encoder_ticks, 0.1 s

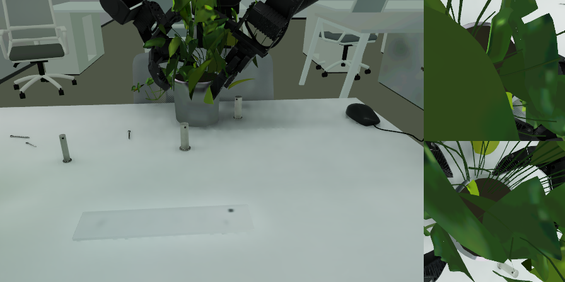R joints -35 -66 66 -124 -69 33 -18, 408 -136 75, 49 43 -76, 67 -74 1, 108. L joints -67 17 -85 -65 14 12 -65, 458 -57 74, -23 -50 -84, -91 42 0, 108. Camera 1388 -133 383, -90 7 -43, 8 100 0
1645,1295,2800,641,1267,2428,1841,108,1289,2243,1080,1309,2212,2184,1313,108

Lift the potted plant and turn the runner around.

1646,1315,2795,646,1249,2431,1812,108,1287,2224,1077,1333,2209,2167,1306,108
